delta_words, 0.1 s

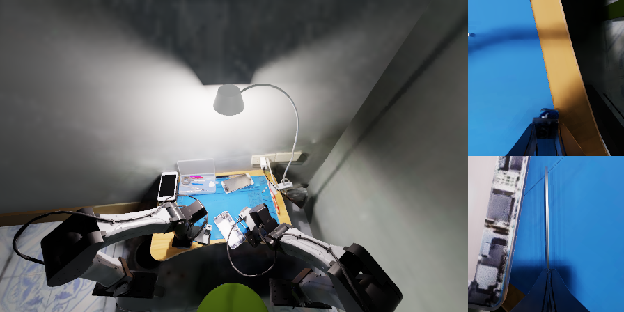R 89 827 261, -34 88 34, 71 0 70, 2. L -159 827 221, 5 100 -1, -7 -1 -100, 16. Camera 844, 2 78 62, 100 -3 0

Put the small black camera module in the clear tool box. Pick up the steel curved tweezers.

R right 1 up 1 away 2 tipaway 0 close 2 L up 8 tipaway 1 tipright 1 close 16
